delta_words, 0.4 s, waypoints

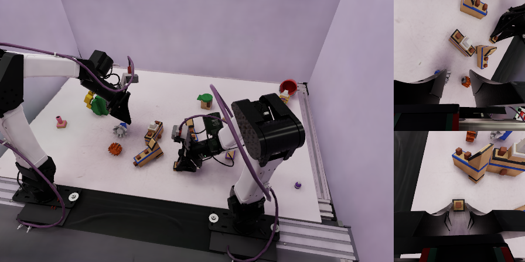R -60 704 538, -87 48 9, 10 -1 100, 31. L -248 626 692, 71 70 1, 34 -34 -88, 61. Camera 727, 0 71 70, 100 0 0

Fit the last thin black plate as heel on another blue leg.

R tipaway 0 close 11 L right 18 up 3 away 19 tipaway 24 cw 12 tipright 2 open 1
